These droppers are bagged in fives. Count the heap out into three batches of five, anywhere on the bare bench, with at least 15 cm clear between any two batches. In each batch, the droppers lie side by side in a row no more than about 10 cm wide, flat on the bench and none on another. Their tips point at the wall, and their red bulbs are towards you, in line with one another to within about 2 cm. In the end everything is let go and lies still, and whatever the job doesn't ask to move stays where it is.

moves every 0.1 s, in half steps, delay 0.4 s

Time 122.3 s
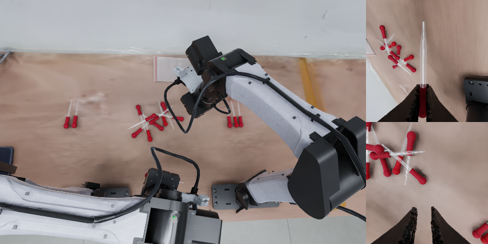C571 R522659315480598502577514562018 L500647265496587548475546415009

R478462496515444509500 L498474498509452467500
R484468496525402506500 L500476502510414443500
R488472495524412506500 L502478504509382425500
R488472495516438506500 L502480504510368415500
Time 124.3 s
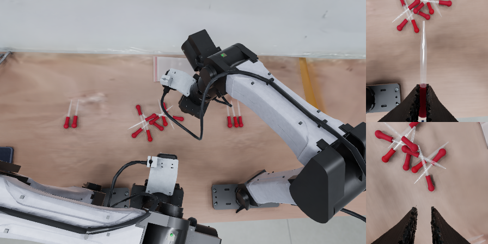C571 R517653314474597502539508592018 L500643263497585553599508492009

hold
hold
hold
hold
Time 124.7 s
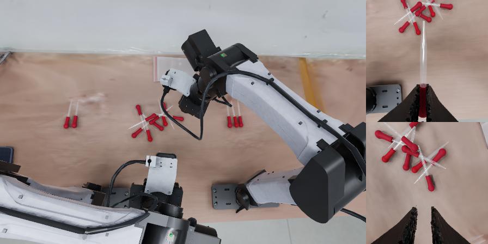C571 R517653314474597502539508592018 L499643264497585553599508493009

hold
R497522506504490498500 L500518496490500499500
R497544508506478497500 L501534494482498496500
R493572509509468495500 L502556482474496496500
R491600507507462493500 L503576470466494495500
R483616506507458491500 L508586457463494492500
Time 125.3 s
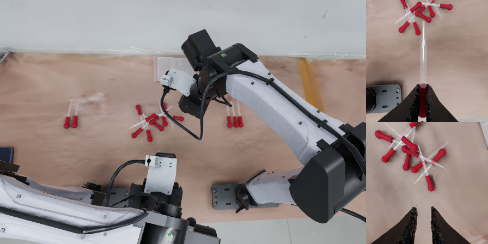C571 R517653314474597502539508592018 L499642264498585553599508492009

R479620508509456493500 L513588449461492490500
R481602508511468495500 L517586445459492488500
R485586509508480497500 L519584446457490488500
R491560507506488497500 L521584452457490488500
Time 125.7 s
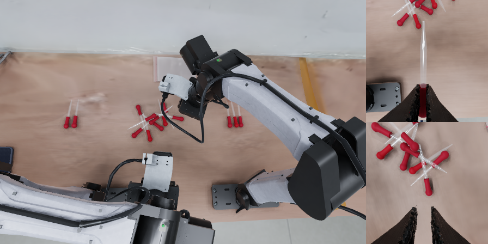C571 R516662314475597501525505597018 L497649263497589546600506494009

R497544506505492494500 L520582458457490488500
R504536500501494494500 L521582466457490488500
R509536495499496492500 L521582470457492490500
R511536493497496492500 L520574476465496493500
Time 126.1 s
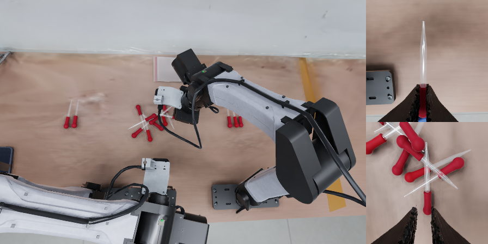C571 R513672315474597502513502599018 L497660258497595532600504497009

R511536491497496492500 L520566476475502494500
R509540493497498492500 L520550478480504494500
R502538496499498494500 L518534480484502494500
R496532502 L516524483486500495500
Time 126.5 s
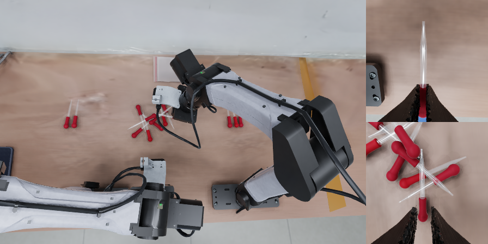C571 R512672316473596503512500599018 L497671256497598518600502503009

R494528503 L509520485488500497500
R494520503502500500488 L505520486488500499500
R498514502502502500488 L503520486490500501500
R498498502500502500494 L503524488492500501500
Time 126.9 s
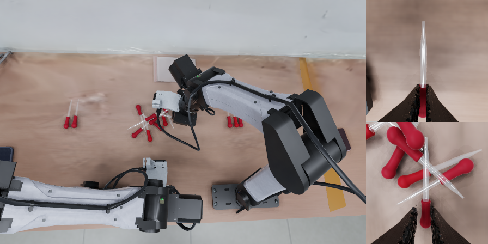C571 R513678315476597501511502599018 L499674255500599515600500502009

R500488500 L505524492494500499500
R502476500 L504522496
R500462502 L506522501
R502442502498506498500 L506516501498500498509
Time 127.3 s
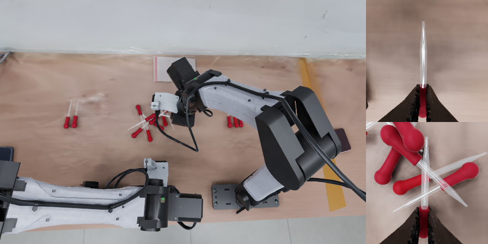C571 R512680315476597502510501599009 L499676254499599512600501502009

R506424503498512498500 L504512500498500498509
R514420501496524498500 L504494500498500498506
R522422498494534495500 L502480502
R537436495491544493500 L499458508
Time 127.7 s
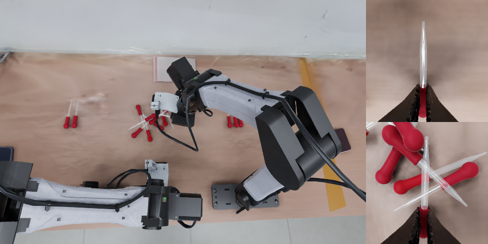C571 R512679315477597501510502599009 L499680254499599511600501502011

R547448494489548493500 L499438512498496500500
R557452495489552493500 L497424530496482496500
R556450499491552493500 L490422543492470495500
R552448499493552493500 L476442560488462499500
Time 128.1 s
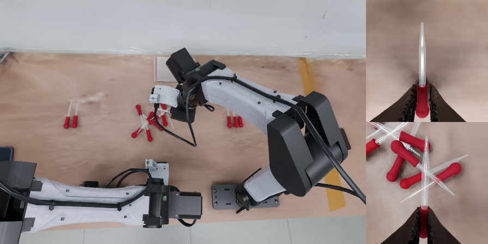C571 R512671316478597501519503598009 L499680254499599510600501502017

R550446499493550493500 L472456564486462499500
R550444499493550493500 L474472566484464498517
R550444499493552493500 L478478564484466496517
R551444497495552493500 L486480567484466494509
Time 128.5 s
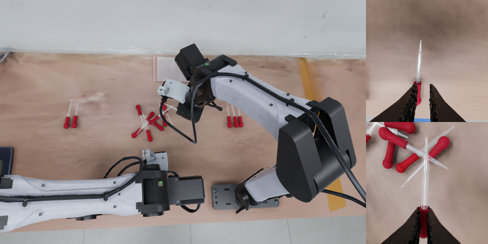C571 R519668315482598500540508591009 L501670262503600508598495518017

R551444495495552491500 L490484567484466494500
R553444495495552491500 L492486567482466496500
R553444497495552491500 L493486570484466496500
R553444495495552491500 L493480572484464496500
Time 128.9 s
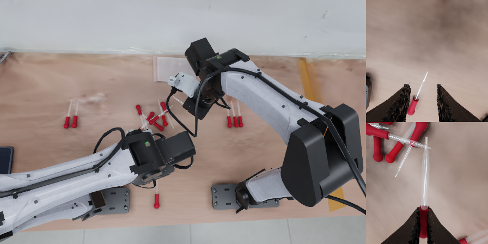C571 R526663316485599499559510580009 L496668276503600503591496542033

R553444493495552491500 L491478569484464496500
R553444491497552492500 L492466566482462496500
R555444489497552492500 L490460561480462498500
R555446489497552490500 L491450555478460500500
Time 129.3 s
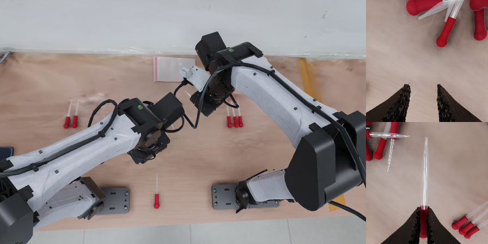C571 R532659317489599499575509565009 L494668289504600496579499562033

R553446489497552490500 L489446551478458502500
R553446489499552490500 L486444545476454504500
R551446487499550490500 L484448537474454503500
R544452486501540492500 L486462517476464504500
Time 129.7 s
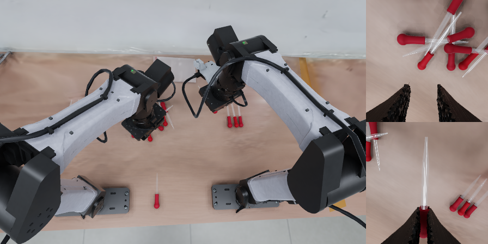C571 R538655317492600498588508547009 L492663303508599492564501576033

R537456488501534492500 L489468507475468506500
R535460487501530494500 L492470501475472506500
R533460489501530494500 L491468507480472504500
R531460489501528494500 L491472505482474504500
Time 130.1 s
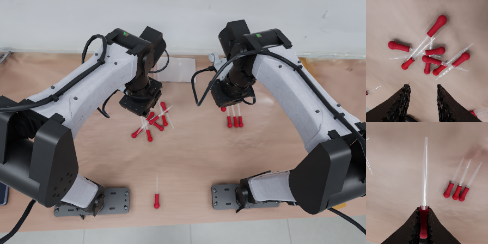C571 R544651318495600498596505528009 L491656314511599488548505588033

R527462489501524494500 L492476497482478504500
R525464486503520494500 L494478495484482504500
R525466486503520494500 L494480495484484504500
R525466488503520494500 L494480495486484503500
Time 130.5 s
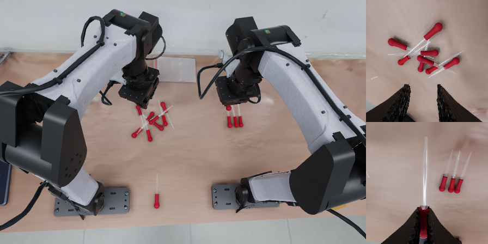C571 R547649318497600497598503518009 L490653318511598484538511592033

R527464489503520494500 L494480497486484503500
R525464490503518494500 L494482497486484503500
R523466488502516496500 L497486494486488503500
R519470488502512496500 L497488488486490503500
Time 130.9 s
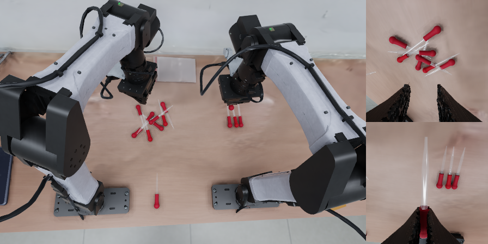C571 R549648317498600497599502512009 L489651320511598482533513594033

R517472488502510496500 L498490484488492503500
R513472489504510496500 L498490484488492503500
R513472489504510496500 L499490486490492501500
R513472489504510496500 L499490486490492501500
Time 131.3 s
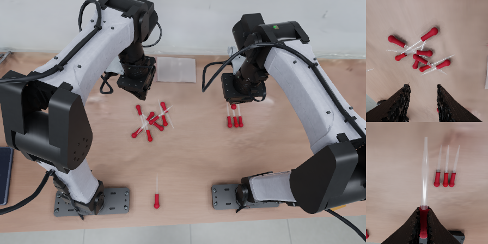C571 R550647318499600497600501508009 L489650322512597481530515594033

R511474491502508498500 L499494488492494501500
R509484493 L499496490494496501500
R507494495 L499498494
R502502496
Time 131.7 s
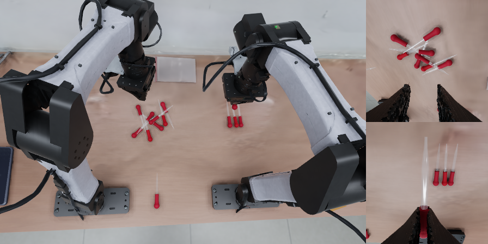C571 R551645317500600498600501506009 L489649321512597479528517594033

hold
hold
hold
L500502502507546489484
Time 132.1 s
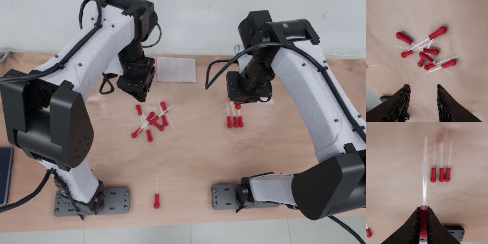C571 R552643316500600498600500504009 L489649320511596476526520594033

L500502502512590479484
L500502502517628469491
L500502502520648464500
L500500502522658462500
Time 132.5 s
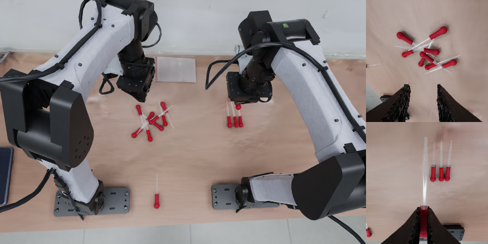C571 R552643316500600498600500503009 L489649320511596476528520594027

L500500502522662460500
L500500502522664460500
L500500502522666460500
L508502499526634476500
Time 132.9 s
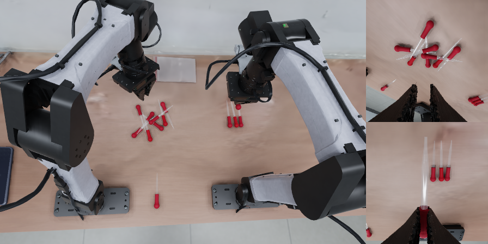C571 R552643316500600498600500503009 L488649320511597477579505561018

L515504495531602491500
L528510485536576505500
L540510478543564512500
L550504483551556513500
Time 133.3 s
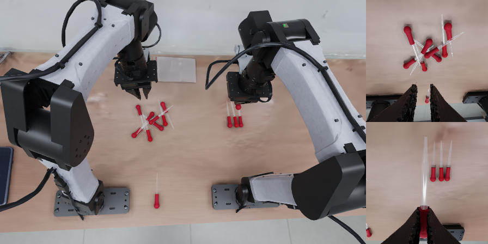C571 R552643316500600498600500503009 L488649319512597477599486493018

L549504489553550513500
L540524502553544515500
L533546509551542517500
L520566526550538519500
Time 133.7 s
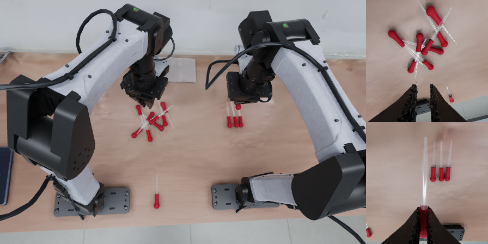C571 R552643316500600498600500503009 L494652312501598482592492461018

L510572539552538519500
R500520500502498500500 L505568553545540510500
R500540498 L504564559538542506500
R500564496504498500500 L508556559530534501500
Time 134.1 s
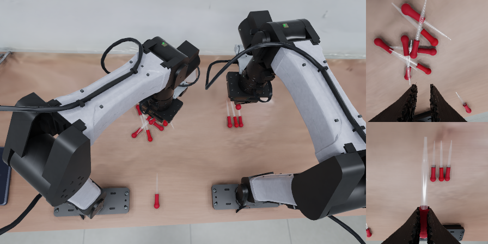C571 R552643316500600498600500503009 L498660306489599497581507441018

R498570500508498501500 L507554551524524500500
R497570508514498501500 L508538541518516500500
R494568516516496502500 L507522533516512500500
R494568522516496502500 L505508531516510498500
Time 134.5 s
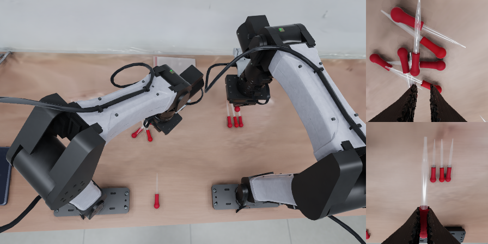C571 R553649315501600496600499503009 L497670309484598510570518431018

R496568524514496501500 L503504526516508500500
R494570524512496501500 L500504522514506499500
R494576522510496501500 L500504520514506501500
R494572518506496501500 L500510520512506501500
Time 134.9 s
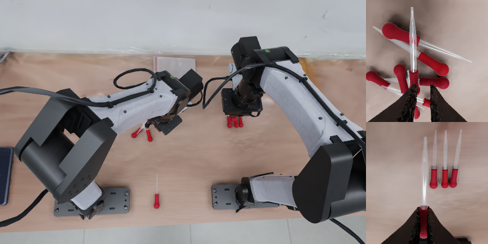C571 R553662313501600497600499503009 L498675311485598512567519428018

R494564516 L502514520510504499500
R494538516 L502520516506502499500
R495522512 L501526512
R495512506 L499526508502500498488
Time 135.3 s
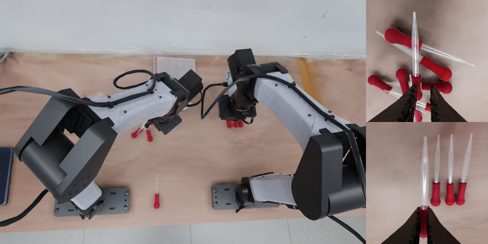C571 R553673314500600500600500503009 L497676312484597515565522428018

R496512500 L502524504500500498488
R498512496 L506510497496500496495
R499512494496496500500 L509496495496500496500
R498516496494496499500 L509474491
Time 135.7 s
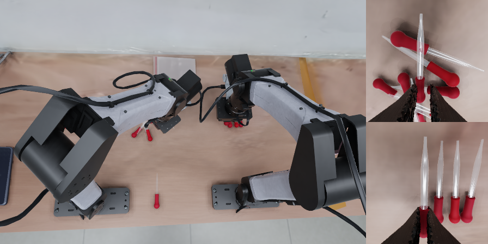C571 R553676316500600503600500503009 L496677315482596520564527428011

R498520498 L511452489496500496500
R498522500 L513434471503492490500
R496520502 L513424451509484487500
R496516502502500500510 L513434429516476483500
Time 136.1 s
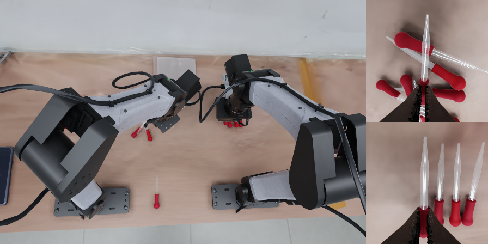C571 R553677316500600503600500504009 L496677315482596520564527428007

R496510502502500500510 L513456409518470482500
R496492502502500500507 L501474402515466485500
R496476504 L497476407517462486500
R491454505 L499462422520460484500
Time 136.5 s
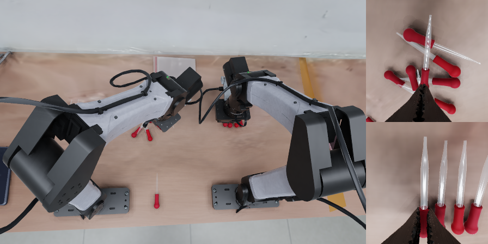C571 R553680316500600501600500505011 L498668312487596525568527432002

R485432509 L497454427522460482500
R467418509 L494450435520460484500
R451412503 L488452437520460484500
R433428490498504500500 L486454438517460486500
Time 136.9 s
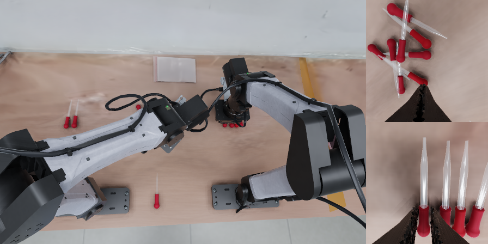C571 R553680316501600501600499505017 L500665297491595530577526442002

R425444483496508500500 L484452440517462486500
R422460480494510499500 L483452444517464486500
R421472482494514497500 L485448450518464484500
R421480484494514497500 L490446455518466482500
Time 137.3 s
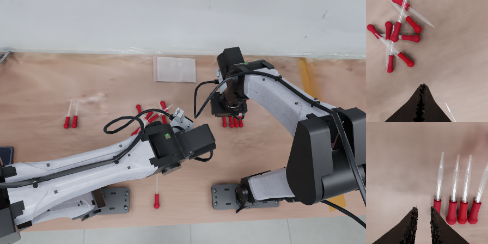C571 R545671319500600503600500509017 L502659286495593537586523455002

R419484486494514497500 L494442459518466480500
R421480488494514497500 L494444461518468480500
R420474492494516497500 L490444461518468482500
R424462493494514497500 L487446465516470481500
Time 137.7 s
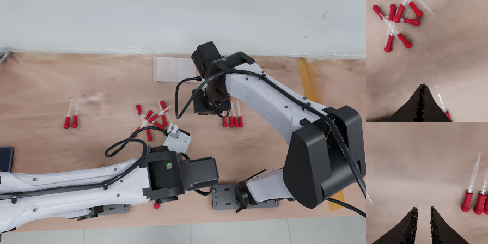C571 R531667317499600502599501511017 L501655277495591542592521467002

R434454492494514495500 L487450469516472483500
R459460490494514495500 L486460483513476489500
R471466487492512495500 L485466489511480493500
R479472484493512493500 L487470493511484495500
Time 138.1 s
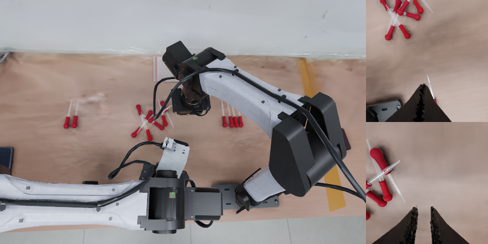C571 R516665317499600502600501510017 L503649269498588547596514477002

R475472486493510493500 L489472491510488497500
R475472486494508495500 L491474493510492497500
R485476489494508495500 L490476497508492499500
R491480489494508495500 L490478499508494499500
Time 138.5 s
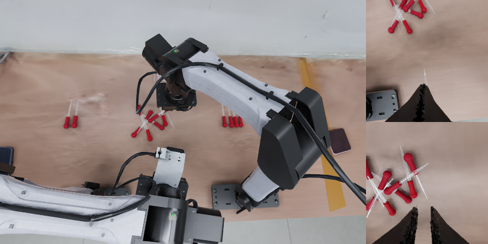C571 R509660317499600502600501507017 L502646266499587549599509486002

R491482489494506495500 L490478499506496501500
R489482489494506495500 L490480497506496501500
R487482489494504495500 L492478499506496501500
R487482491494506495500 L492480497508498501500
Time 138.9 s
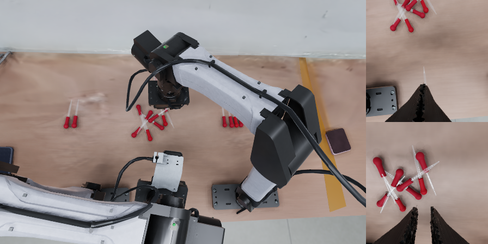C571 R505657317499600501600501506017 L502645264499586550599508489002

R491484491494506495500 L492480499506498501500
R497488490494506495500 L492480499506498501500
R503492488494506495500 L492480503506498501500
R503492490496504496500 L492482503506498503500
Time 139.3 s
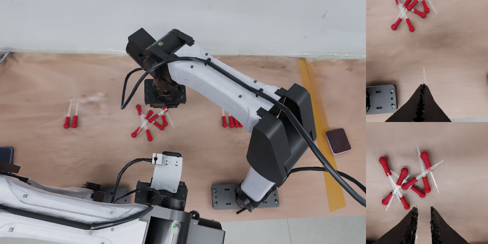C571 R502655317499600501600501506017 L502645264499586551599507491002

R503492490496504496500 L490482503506500503500
R501492490496504496500 L490482503506500503500
R501494492 L492484501
R502496496 L494490501
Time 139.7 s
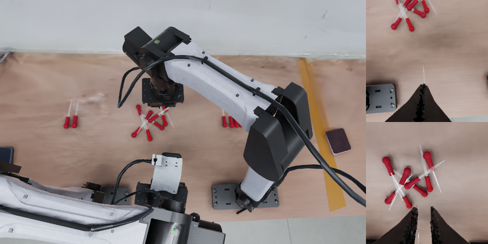C571 R501655316499600500600501506017 L502645263499586551599506491002

R504498498 L496494502
hold
hold
hold
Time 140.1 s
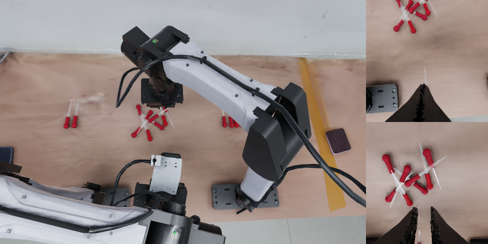C571 R501654315501600499600499505017 L501643263498585552599507491002

hold
L489500511496500498521
L474500522492498497521
L454500540488498497511
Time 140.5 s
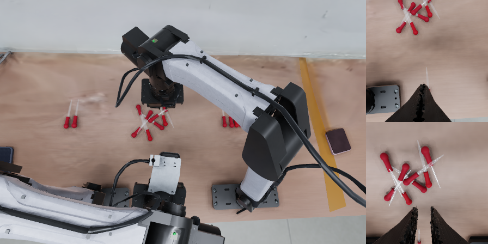C571 R502654315501600498600499504017 L501642264498585553599508492002

L437504552482498498500
L431510552478500500500
L436514544476506502500
L446518535474510502500
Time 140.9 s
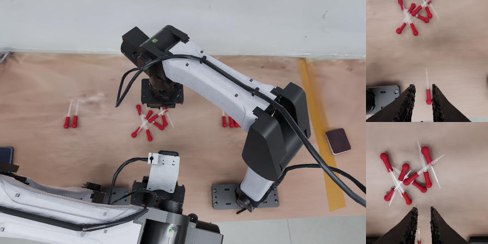C571 R502654315501600498600499504017 L499641267499585552600505493022

L455520532474514500500
L465518531474514496500
L473518530475516494500
L481516528477520490500
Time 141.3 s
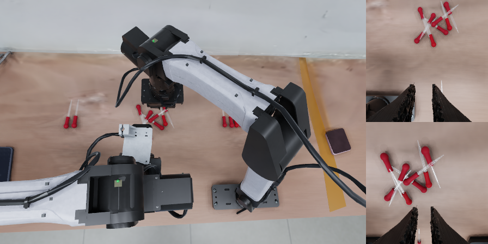C571 R502654315501600498600499504017 L485639277495588546600505501022

L487516529479522488500
L495512532483522486500
L499510534485522485500
L503506536488520483500
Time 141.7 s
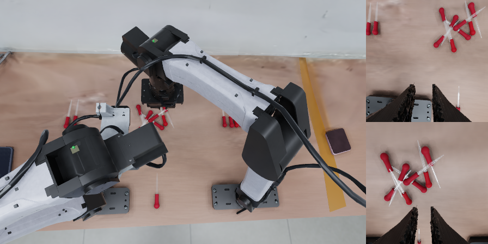C571 R502654315501600498600499504017 L474640284490593536599509505022

L504502541492518481500
R498500500500546502500 L508498545496518482500
R498500502500592502500 L510496547498518480500
R494514501502600502500 L509494549502516480500
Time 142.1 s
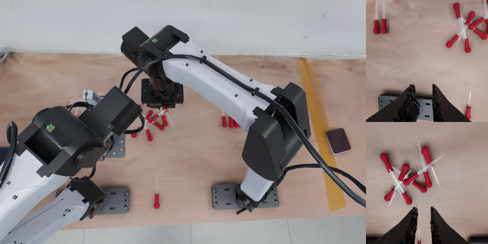C571 R502654315501600498600499504017 L467641287490596526599509505022

R490530501502588502500 L507494549502514480500
R480546502502572502500 L507494551504512482500
R474562500500564502500 L507494551506512482500
R470570499500560502500 L507492551508510483500
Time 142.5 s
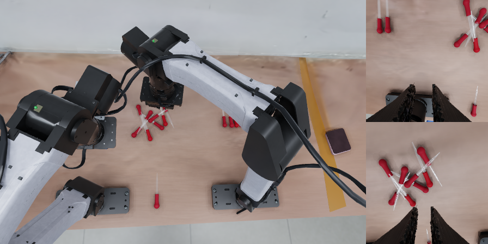C571 R502654315501600499597498477017 L462641290490598518600509503022

R470570497500558502500 L505494551508510483500
R478570498502558504500 L503494551508508483500
R484570498500558504500 L503494549508508483500
R492572495498542500500 L503494549507508485500
